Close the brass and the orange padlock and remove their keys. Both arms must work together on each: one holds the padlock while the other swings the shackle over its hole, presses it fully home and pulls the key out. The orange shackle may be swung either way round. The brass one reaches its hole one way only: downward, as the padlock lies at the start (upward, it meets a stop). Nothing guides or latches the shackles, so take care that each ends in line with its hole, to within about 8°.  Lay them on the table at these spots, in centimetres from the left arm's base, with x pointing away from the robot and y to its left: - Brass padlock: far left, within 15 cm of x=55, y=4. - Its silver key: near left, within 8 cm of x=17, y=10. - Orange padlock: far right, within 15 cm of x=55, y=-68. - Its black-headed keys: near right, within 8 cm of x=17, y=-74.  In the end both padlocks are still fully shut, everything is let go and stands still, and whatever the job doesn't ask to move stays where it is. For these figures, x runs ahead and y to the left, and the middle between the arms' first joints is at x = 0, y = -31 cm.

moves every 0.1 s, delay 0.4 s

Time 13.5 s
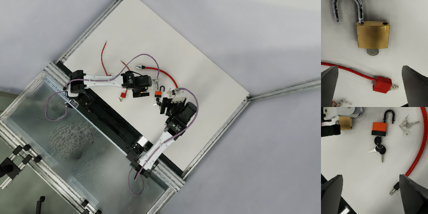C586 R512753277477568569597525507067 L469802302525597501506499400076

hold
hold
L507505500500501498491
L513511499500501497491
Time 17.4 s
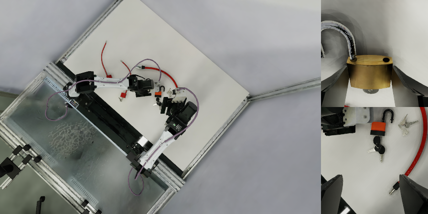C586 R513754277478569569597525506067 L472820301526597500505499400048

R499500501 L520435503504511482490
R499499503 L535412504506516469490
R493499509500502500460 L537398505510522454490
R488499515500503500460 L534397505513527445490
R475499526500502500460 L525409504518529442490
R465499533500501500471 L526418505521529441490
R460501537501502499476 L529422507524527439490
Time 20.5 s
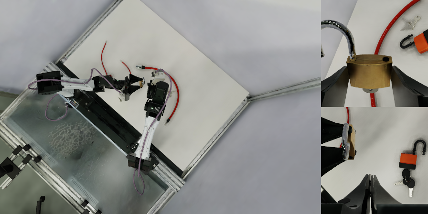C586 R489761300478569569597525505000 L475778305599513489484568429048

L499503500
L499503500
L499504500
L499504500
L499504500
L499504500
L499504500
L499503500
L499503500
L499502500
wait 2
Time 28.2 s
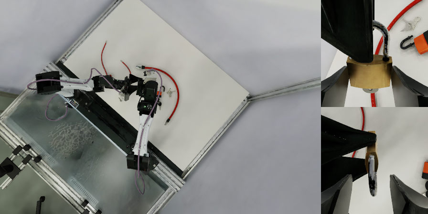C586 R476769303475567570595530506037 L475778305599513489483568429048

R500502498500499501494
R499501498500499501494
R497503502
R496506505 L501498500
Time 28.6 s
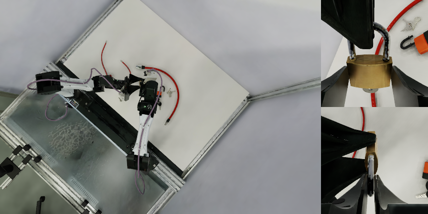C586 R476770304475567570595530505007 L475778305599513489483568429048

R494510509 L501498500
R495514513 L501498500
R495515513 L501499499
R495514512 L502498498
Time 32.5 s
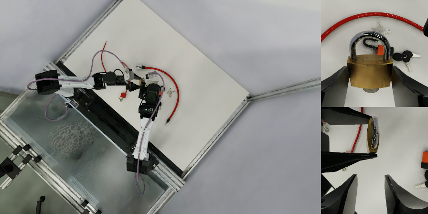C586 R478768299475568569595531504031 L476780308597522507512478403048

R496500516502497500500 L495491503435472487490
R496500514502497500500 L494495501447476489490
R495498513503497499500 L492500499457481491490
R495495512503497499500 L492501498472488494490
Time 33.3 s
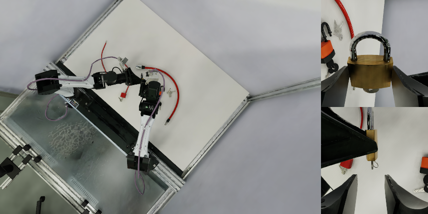C586 R478768302474568569595531504031 L477777312592528528532406488048

R496497507502497500500 L493502492496500499490
R496497505502498500500 L494500493
R497498502 L497496496
L499494499
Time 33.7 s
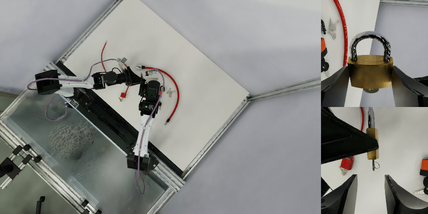C586 R478767303474567569595531505031 L476777313591529529531405498048

L501495500
L501497500
hold
hold
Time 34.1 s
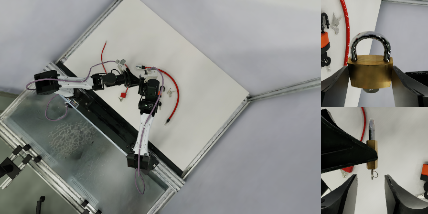C586 R477767305473566570595531508031 L474778311591530529531405501048

hold
hold
hold
hold
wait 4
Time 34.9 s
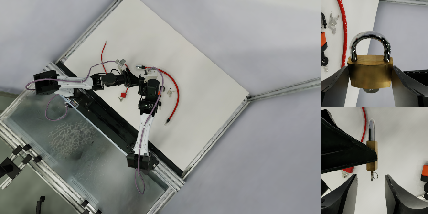C586 R477767305473566570595531508031 L475777311591529529530405502048

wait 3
R499507497
R497512495500500499500
R493521492500500498500
R491523492501500497500
R491518500503501497500
R494513508504502497500
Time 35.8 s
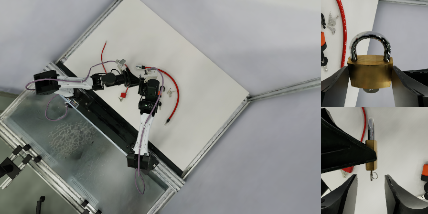C586 R477768304473567569595531508031 L475777311591529529530404501048

R499504513505503497500
R501501512504503498500
R502501509502503499500
R503502506
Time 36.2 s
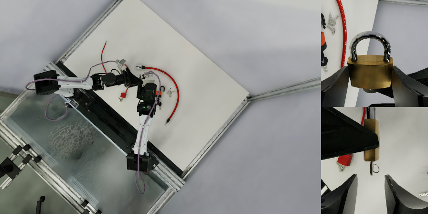C586 R473778300472569567595530509031 L475777311591529529530404501048

R502503504499502499468
R502504503499502499468
R502504503499502499480
R499503502499501501492
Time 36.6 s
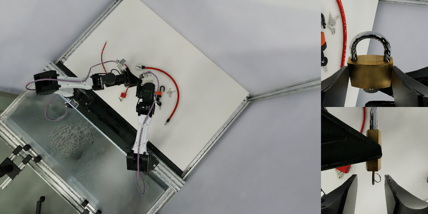C586 R473777303473566570595529510031 L475777311591529529530404501048

R499503502499500500492
R499503502499500500492
R499503500
R500502497
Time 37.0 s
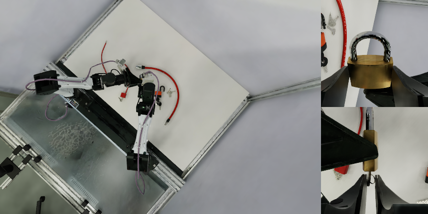C586 R474777303475566570596528508009 L475777311591529529530404501048

R500501490
R501501483
R502502474
R503501465 L501498499
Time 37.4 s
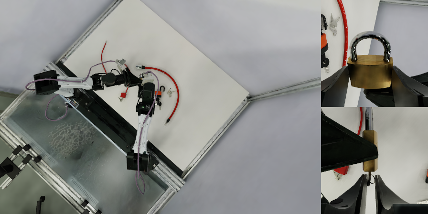C586 R474778303475566570596528508009 L474777311591529529530405500048

R503500465 L501498499
R504494470
R504492479
R504494485
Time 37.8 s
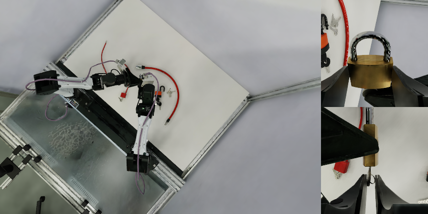C586 R473779301475567570596528508009 L474777311591529529530405501048

R504497488
R504498489
R504498489
R504498489
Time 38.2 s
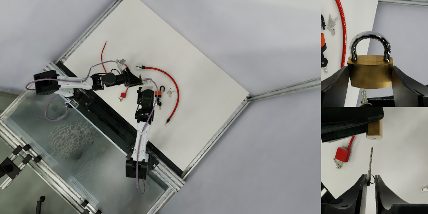C586 R473779295475566570596528508009 L475777311591528529529404501048

R503498490
R501497493
R500499497
hold
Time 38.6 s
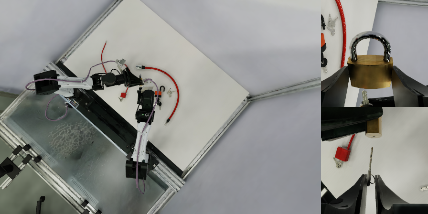C586 R473779294475567570596528508009 L475777311591528529529404501048

hold
hold
hold
hold
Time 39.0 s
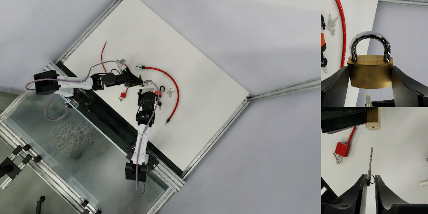C586 R474778292474567570596528509009 L475777311591528529529404501048

hold
L489521508505507514490
L478541516509513527490
L469549531512520538490
L463546546514522543490
L461539551514526545490
L458540548513530548490
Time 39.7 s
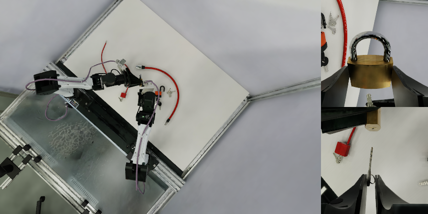C586 R474778291474567570596528509009 L474778311591531527533405499048

L453546545511533553490
L446549543509534557490
L444546546508534558490
L442540548508533557490
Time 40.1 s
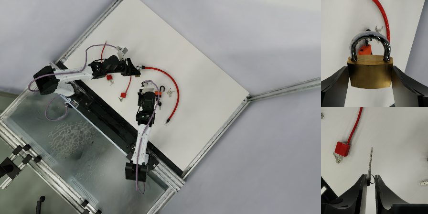C586 R474778291474567570596528509009 L469785329580556522560422481048

L444535555508529552490
L446530559508525548490
L446529558505519539490
L447528556503514532490
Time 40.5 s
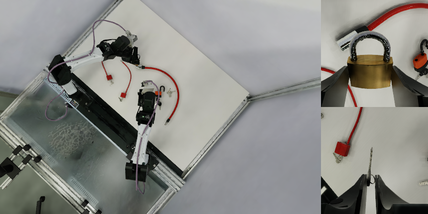C586 R474778292474567570596528509009 L466793349555582516577457453048

L447529546499509524490
L451528540497505518490
L458529526496503514490
L465529515495503512490
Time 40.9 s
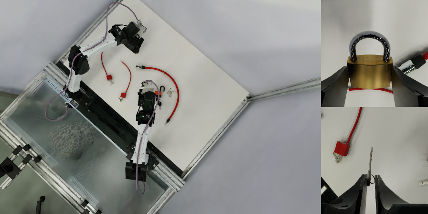C586 R474778292474567569596528509009 L464801371531593521575489434048

L471529501494503511490
L477528495494503509490
L479525492495502508490
L477526490494501509490
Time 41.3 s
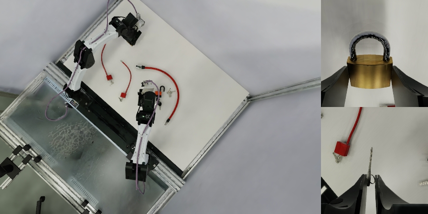C586 R474778292474567569596528509009 L456809387523594523573498432048

R498499502 L475525488493501510490
R496499503501500500492 L475521488493501510490
R486501508502499498492 L475519487493501510490
R476502512503498497492 L473518486492501510490
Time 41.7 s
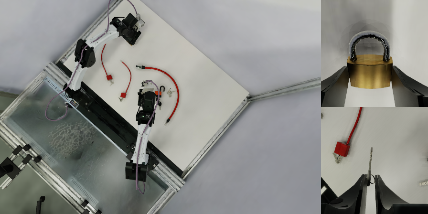C586 R474778292474567570596528509009 L456815389523594524573500431048

R456508518503494495492 L471515484491501511520
R441512522503491494492 L470512483491501512520
R431516526503489493492 L473498487493501510519
R428514530505489492492 L475485491495501508500
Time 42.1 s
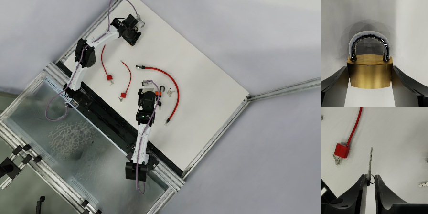C586 R473778293475566570596527509009 L456817389523594524573500431048

R427509535507490492492 L473462496500500504500
R427501540510490492492 L471441501504500500500
R426498541510490492492 L455425498508498496500
R426500540510489492492 L441418495511497493500
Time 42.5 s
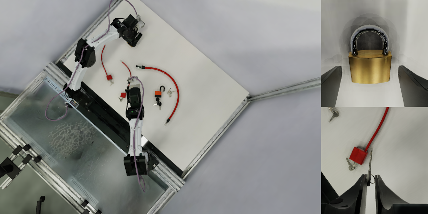C586 R454786297469569565595523521009 L456817389523594524572500431067

R426503538509489492492 L429424489512496492500
R426506536508488491492 L430430490514496491500
R426503539510487491492 L434439489514497490500
R425499542512487492492 L438447488513498490500
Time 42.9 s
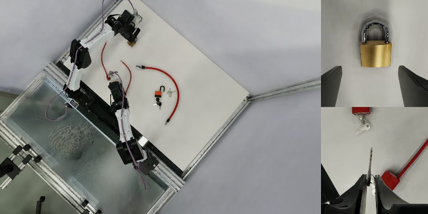C586 R430793305465570562593515535009 L453801391530590532573500432067

R430497546516487493492 L443454487511498491500
R435498548519488494492 L447459487510498491500
R446508549522489494492 L458474487506499495500
R453515552525490495492 L466489487503500498500
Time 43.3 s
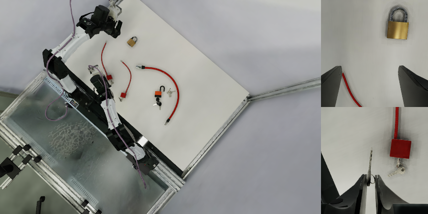C586 R406798317461568562588507548009 L435773390541575552578501437067

R460517551528489495492 L478506488
R462513552530489495492 L485520489494502504500
R466502545530490496492 L488525490492502505500
R467492538530490496492 L488526490492502506500
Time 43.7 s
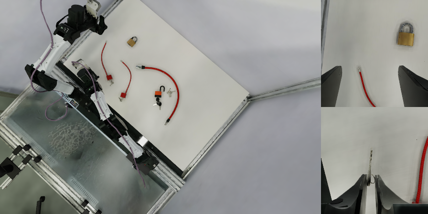C586 R386803332456560567581495558009 L422753390548557567581501441067

R475488524524492497492 L487526490492501506500
R480491513519494497492 L487526490492501506500
R486493505512496497492 L487526490491501506500
R488494502508498498492 L489522490492501506500
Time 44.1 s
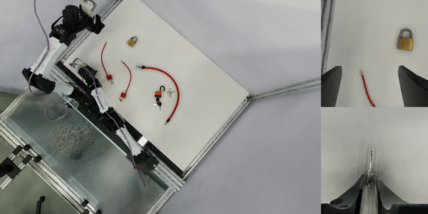C586 R378816346452548573575478563009 L420750389550553568581500441067

R490495500506499499492 L492516491494500505500
R491495500504499499492 L495513491495500504500
R491495499504499499492 L497509493496500502500
R491495498503499499492 L498503496
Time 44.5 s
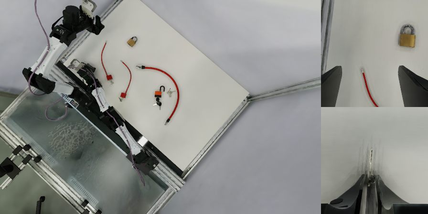C586 R375817351449538577570467563009 L419753389549556567580500441067

R491495498
R492495498 L501497500
R492495498 L501497500
R493495499 L501496501
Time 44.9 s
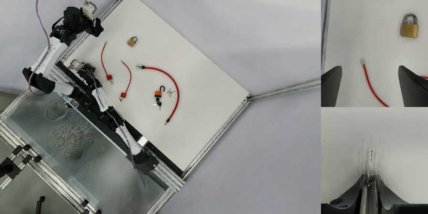C586 R374817351449537577570466563009 L417757387547561564580500440067

R496495500 L501497501
R500495502 L501498501
R503495502 L501498501
R503496502 L501498501
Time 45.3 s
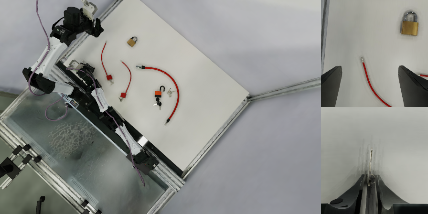C586 R373817351449536578569464563009 L417757387547561563580500440067

R503496502 L501498501
R503496502 L501498501
R502496502 L501498501
R502496502 L501498501
R501496501 L501499501
R501496501 L501499501
R500497500 L501499501
R500497500 L501499501
R500497500 L501498501
R500497500
R500497500
R499496500
R500497500
R500497500
R500497500
R500497499500500500524
R500497499499500500524
R502494497497500499521
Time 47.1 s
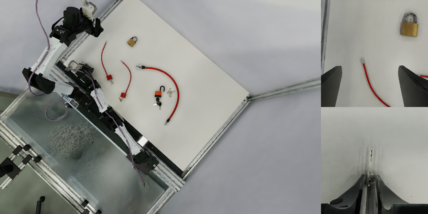C586 R371817350448536577569464563009 L417757387547561564580500440067

R504493494495500498500
R506481490492501499500
R508468487490503500500
R517458477486506504500
R525454468483509506500
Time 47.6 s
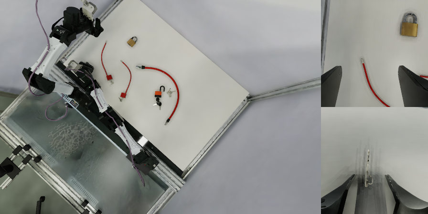C586 R372816350449536578569463562031 L417757387547561564580500440067

R539461455477512507500
R548468450475515508500
R559480448473517506500
R566488449473518505500
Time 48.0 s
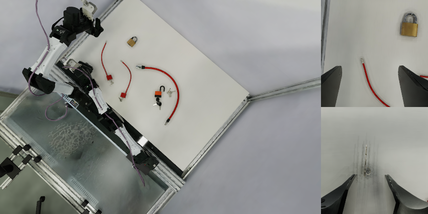C586 R374809346451544575570469564031 L417757387547561564580500440067

R574497455474519501540
R581504458475519499540
R588511463477519495532
R593517464477519493506
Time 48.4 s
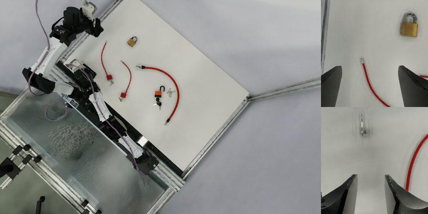C586 R388794332457555571580486559031 L417757387547561564580500440067

R596520465477519493500
R596520465477518493500
R595519463477518494500
R593517462477517494500
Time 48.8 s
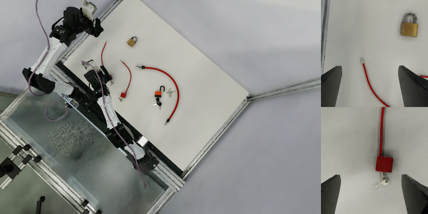C586 R412789322470569566590496544073 L417757387547561564580500440067

R590516462477516496500
R587515462477515497500
R582517464478514499500
R576516466480512500500
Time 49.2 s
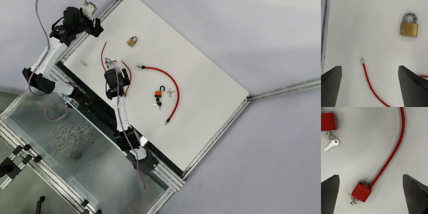C586 R443791316488581558597497526075 L417757387547561564580500440067

R565516472483510501500
R557519477484509502500
R546524481485507503500
R538531483485505503500
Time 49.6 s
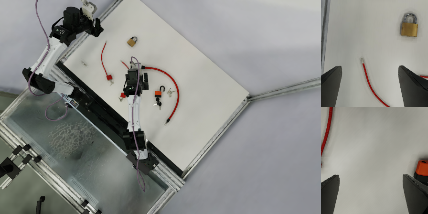C586 R472793308501590544600497506075 L417756387547561564580500440067

R526533484486503503500
R516530487488501503500
R506522491491500503500
R501518494492499503500
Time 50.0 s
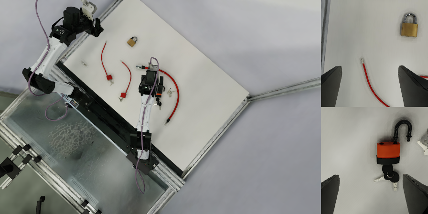C586 R493793304506593536600497492075 L417756387547560564580500440067

R498516495493498503500
R498517494493498503500
R498519493493499503500
R498519493493499503500
